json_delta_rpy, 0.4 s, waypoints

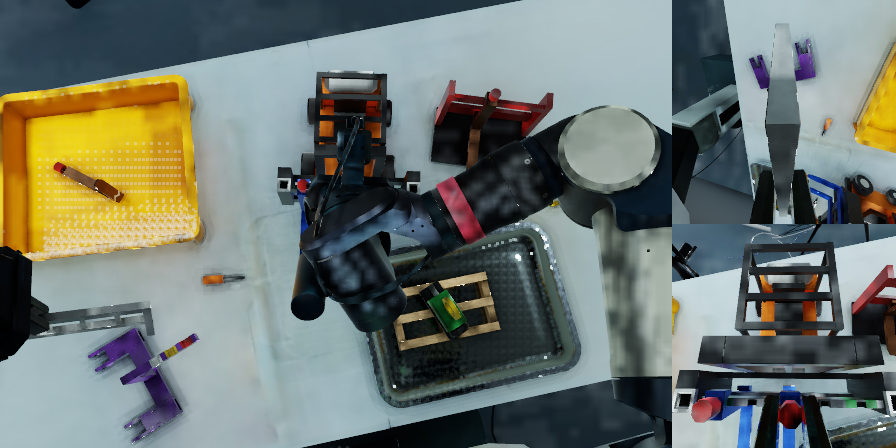R 382 -37 219, 59 -13 -80, -23 -97 -1, 16. L 267 365 325, -28 -18 -94, 96 4 -29, 10. Camera 172 24 992, 20 -4 -98, -19 -98 0

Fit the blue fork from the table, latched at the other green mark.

{"right": {"position": {"x": -3.0, "y": -12.5, "z": 1.8}, "rotation": {"roll": 0.3, "pitch": 0.0, "yaw": 0.0}, "grip": 0.00}, "left": {"position": {"x": 0.1, "y": -0.1, "z": -0.2}, "rotation": {"roll": 0.1, "pitch": -0.1, "yaw": 0.0}, "grip": 0.00}}
